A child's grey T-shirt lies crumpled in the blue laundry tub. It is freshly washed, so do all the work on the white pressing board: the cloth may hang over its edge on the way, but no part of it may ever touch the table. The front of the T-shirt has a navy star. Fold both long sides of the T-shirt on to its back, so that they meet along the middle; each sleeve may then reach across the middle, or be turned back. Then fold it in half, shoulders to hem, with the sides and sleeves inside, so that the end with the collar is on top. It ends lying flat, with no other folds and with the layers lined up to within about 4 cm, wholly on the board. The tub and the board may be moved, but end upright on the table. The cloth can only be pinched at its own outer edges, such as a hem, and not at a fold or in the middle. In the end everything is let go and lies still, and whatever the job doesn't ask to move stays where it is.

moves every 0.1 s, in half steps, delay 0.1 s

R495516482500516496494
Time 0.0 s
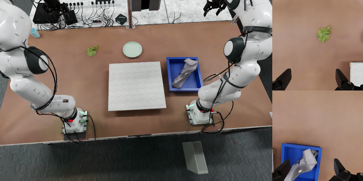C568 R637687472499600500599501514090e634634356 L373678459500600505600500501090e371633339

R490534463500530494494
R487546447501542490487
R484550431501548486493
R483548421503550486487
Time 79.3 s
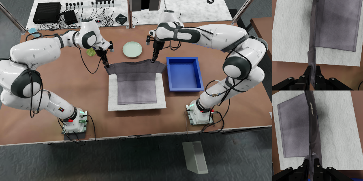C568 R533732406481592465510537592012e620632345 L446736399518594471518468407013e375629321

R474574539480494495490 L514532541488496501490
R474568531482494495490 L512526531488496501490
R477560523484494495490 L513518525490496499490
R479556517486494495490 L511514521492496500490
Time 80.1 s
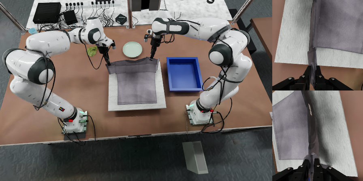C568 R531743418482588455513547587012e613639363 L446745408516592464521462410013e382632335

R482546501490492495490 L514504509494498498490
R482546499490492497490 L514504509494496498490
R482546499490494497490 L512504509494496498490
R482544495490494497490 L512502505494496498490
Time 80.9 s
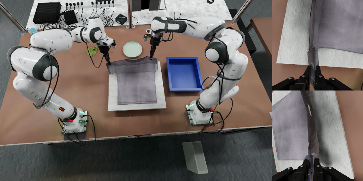C568 R531745421482586453514549586012e611642368 L446747410515591462522460411013e384634339

R485534483494492498490 L512494497
R483532485496494498490 L512494495
R485526489496494498490 L510496497
R490514493 L508498496
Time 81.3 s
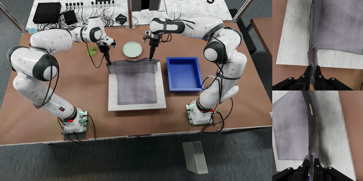C568 R530748419484586451512551585012e610643369 L447746410516591462522459411013e384634339

R498506498 L504500498
R506502500
R508498500
R508498500
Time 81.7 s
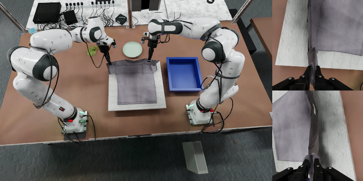C568 R528750419485585450511552585012e609645371 L447746410517591461522458412013e384634339

R506496500
R506496500
R502496498
R500496498
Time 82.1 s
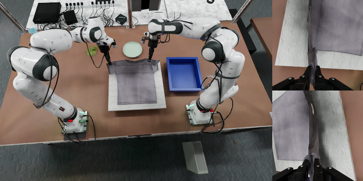C568 R529750419486585450511552585012e609645371 L447746409517591461522458412013e384634339

R500496498
R500496498
R500496498
R500496498
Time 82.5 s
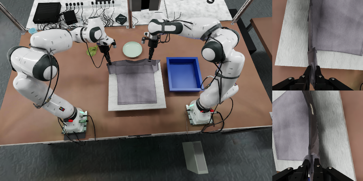C568 R529750419486585450511552585012e609645371 L447746409517591461522458412013e384634339

R500496498
R500496498
R500496498
R500496496
R500498496
hold
R500500496
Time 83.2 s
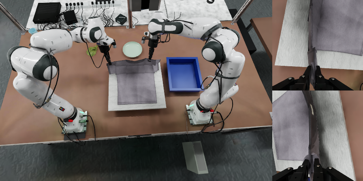C568 R529749419486585450511551585012e609645370 L447746409517591461522458412013e384634339

R500502496
hold
hold
hold
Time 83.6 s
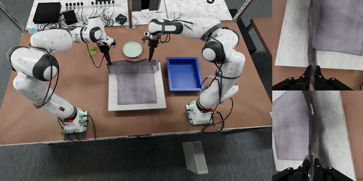C568 R529750419486585450511552585012e609645370 L447746409517591461522458412013e384634339

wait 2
R495510516496502500490 L503522518496498502490
R494522532492504500490 L508546537492496504490
R491530544490504499490 L509562551490496503490
R487546555486506497490 L512574563488496505490
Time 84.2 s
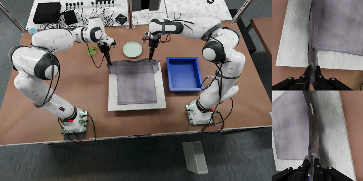C568 R531750420485585450512552584012e609646372 L447750412517590460523457413013e386636343

R480556565482504497490 L514580569488496505490
R478552559482504497490 L513564557488496503490
R478562563482504495490 L509558555488496503490
R480568567482504495490 L505554554488496503490
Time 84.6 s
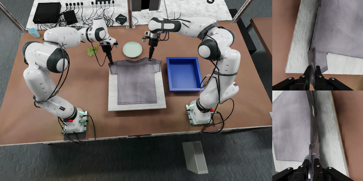C568 R530755426484582445514557581012e607651379 L448760420516588456526453415013e390642354

R483554555488502495490 L504534540490498501490
R486538541492502496490 L502518526494500502490
R488524527496500496524 L503504512496500500524
R491512517498500494524 L504494504498500500524
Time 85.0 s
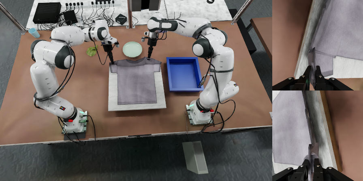C568 R529762432483579441515562577012e605659386 L449767425515587453528450418013e393648362

R493506514498498494524 L502490500498500500524
R495508512498498494515 L500492498498500500512
R495512514 L498494500
R493514514 L498498500
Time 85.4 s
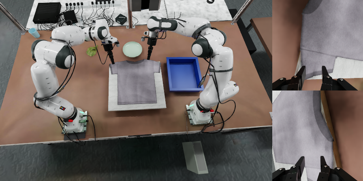C568 R528761432484578440516562576036e604661387 L449766425516586452527450418037e393649362

R495512510
R498506506
hold
R502494500
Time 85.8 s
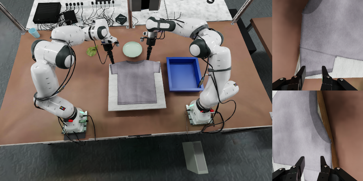C568 R527764433486578440516562577036e603664389 L449766426516586452528449418037e393649362

R504494498
R504496498
R508462508506516494500 L495462510506504492500
R511426519511530487500 L489422519513506483500
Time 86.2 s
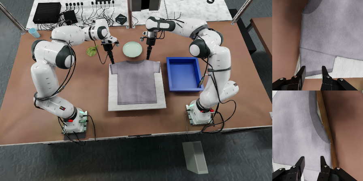C568 R527763434486579440518562577036e603662388 L449765426516586452527449418037e393648361

R514422507515540483500 L473402512519508477500
R517430487519546483500 L456392497522508473500
R519460455521548483500 L438404470522508471500
R522486431519550483500 L425420449522506471500
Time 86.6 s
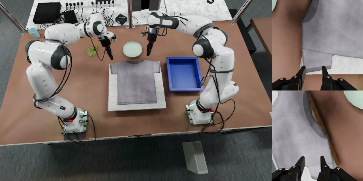C568 R528753437483584448537554576036e605657383 L447753430524588458518454413037e389643356

R520500433513536489500 L439452450519504479500
R524506427513538489500 L439460448521502479500
R524508429515542489500 L441460448521504479500
R519508443510534493500 L452470459519502483500
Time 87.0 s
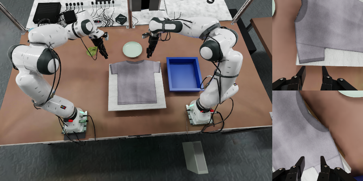C568 R530753429483590460558542570036e609645371 L438743424535587464508459409037e381635343

R522504435513536491500 L444464459521502483500
R522502431515542491500 L440456456523502479500
R519502445512534493500 L452466463519502483500
R524502435515536491500 L444462459521502481500
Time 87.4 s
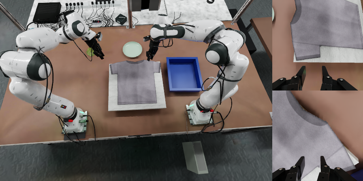C568 R531754422483593468571534561036e611640362 L431736419543585469501465406037e375631332

R526502433515540489500 L441458454523502481500
R525502445513534491500 L452468463519502485500
R530504440517534489500 L444462459521502483500
R532506438519538487500 L441456454521504479500
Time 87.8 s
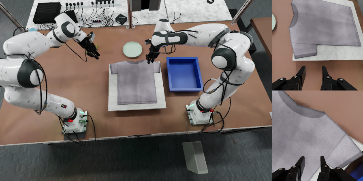C568 R531754416484595475582528551036e614636355 L425731416549583474496472404037e371629323

R529506450517530489500 L452466459517502485500
R531504442517532487500 L447460453517502483500
R534504440519536485500 L445454449519504481500
R531504452517530489500 L455464455515502485500
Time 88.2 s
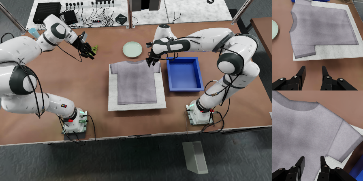C568 R533755409487598483591519537036e617633347 L418725412557580479491481402037e367629313

R531504448517530489500 L453462453517502483500
R531504452517530489500 L455464455517502483500
R531504456517530489500 L457466455515502485500
R526504465514520493500 L468478464511500489500
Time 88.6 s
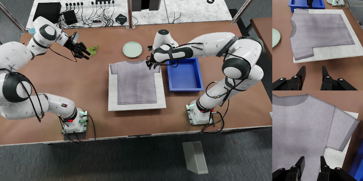C568 R534755402492599490597510523036e619632341 L412718408564575483487489401037e363630304

R526502469512516495500 L472480468511500491500
R526502473512516495500 L478484471510500493500
R525504477512516495500 L478486473508500492500
R523504477510514497500 L479488475508500494500
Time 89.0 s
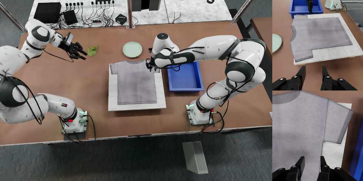C568 R535756398496600495599504513036e620631338 L407714405569571485485494401037e361631299

R521502477510512497500 L479490475508500494500
R521502481510510497500 L481492477508500496500
R521502481510510497500 L483492477506498496500
R521502481510510497500 L483492477506498496500
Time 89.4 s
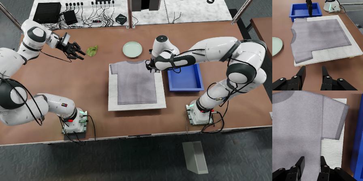C568 R536756396499600497600502508036e621631336 L405712403571569486483498401037e360631296

R521502483510508499500 L485494479506498498500
R521500487508504500500 L489498481
R521500491508502500500 L493502482
R518500493508502500500 L493504484
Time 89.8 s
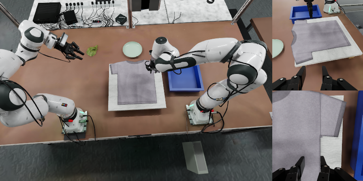C568 R536756394500600498600500505036e621631335 L404711402572568487483499401037e359632294

R518500495508500500500 L493504484
R518502493506500502500 L495504488
R516500493 L496504492
R514500495 L498504496
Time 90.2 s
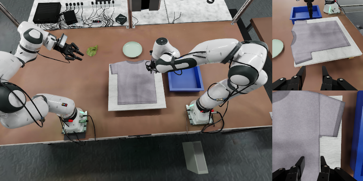C568 R537757394499600500600501505036e622630334 L403711400572568488484500401037e359633292

R508498498 L498504500
L498504504
L498506508
R496502502 L498506506
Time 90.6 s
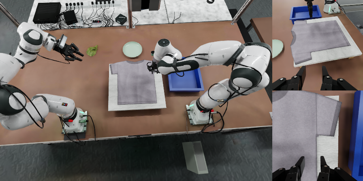C568 R539756393499600502600501505036e624630331 L403711400572568489484501401037e360633290

R496502502 L498504506
R496502502 L498504504
R494502502 L498504502
R494502500 L498504502
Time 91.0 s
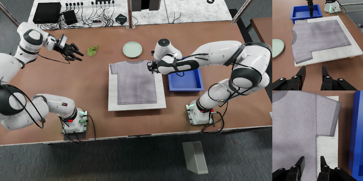C568 R539756394499600502600501505036e624630331 L403711400572569489484501401037e360633290

R494502500
R494502500
R494502502
R494502502
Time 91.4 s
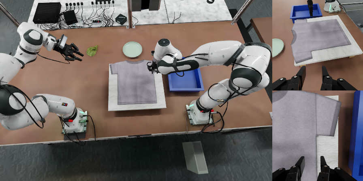C568 R539756393499600501600501504036e624630331 L403711400571569489484501401037e360633291

R494502502
R494502502
R496502502
R496504502
L500496502
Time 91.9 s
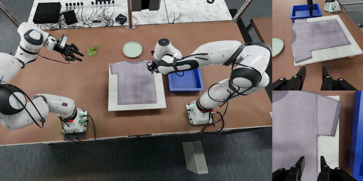C568 R538756394499600501600501504036e623630332 L403712400571569489484500401037e360633291

L502496502
L502496502
L502496502
L500496502
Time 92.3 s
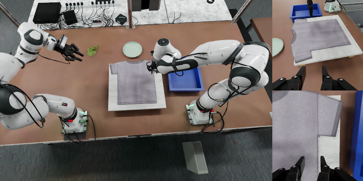C568 R538757394499600500600501505036e623630333 L403712400571569489484500401037e360633291

L500496502
hold
hold
hold
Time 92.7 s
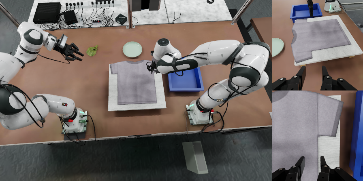C568 R538757394499600500600501505036e622630334 L403711401571569489484500401037e360633291

hold
R506528502
R508558506500500498500
R510576509
R510588507
R510590507
R508578504
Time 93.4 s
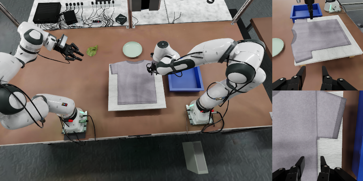C568 R538765394498600499600502504036e619631338 L403711401571569489484500401037e360633291

R508564502
R506548502504502496500
R506534500506502496500
R506522500506502496500
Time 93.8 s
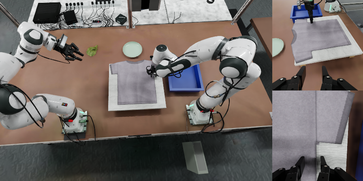C568 R539775395499600498600501505036e615633344 L403711401571569489484500401037e360633291

R506512500506502498500
R506512498504502498464
R506512498504502498464
R506512498504502498464
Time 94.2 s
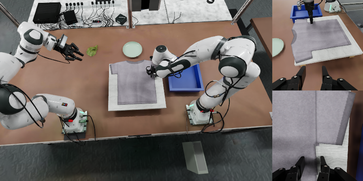C568 R538775395499600499600501506030e615633345 L403711401571569489484500401037e360633291

R510512497502502498477
R508514496504502498488
R508514496504502498488
R508514496504502498488
